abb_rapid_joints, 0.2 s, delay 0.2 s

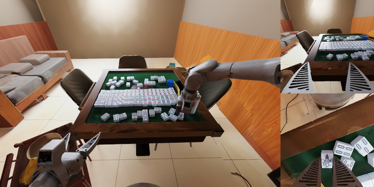R joints 43 -45 -115 -77 -20 31 56, 597 -262 4, 17 -6 -98, 35 94 0, 34. L joints 128 -4 -9 -163 -4 17 -6, 342 269 141, 93 2 -37, 2 -100 -2, 119. Base. Camera 49 25 583, 81 0 -59, 0 -100 0
T_ROB_R: MoveAbsJ [42.9,-44.5,-115.5,-76.9,-20.0,30.7,56.0], vmax, fine, tool0;
T_ROB_R: g_MoveTo 34.2;
T_ROB_L: MoveAbsJ [127.6,-4.2,-8.6,-163.0,-4.2,16.9,-5.7], vmax, fine, tool0;
T_ROB_L: g_MoveTo 118.6;
Set_base [0.0,0.0,0.0];

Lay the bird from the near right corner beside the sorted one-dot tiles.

T_ROB_R: MoveAbsJ [43.0,-44.8,-115.6,-77.0,-20.1,30.8,55.9], vmax, fine, tool0;
T_ROB_R: g_MoveTo 28.8;
T_ROB_L: g_MoveTo 118.4;
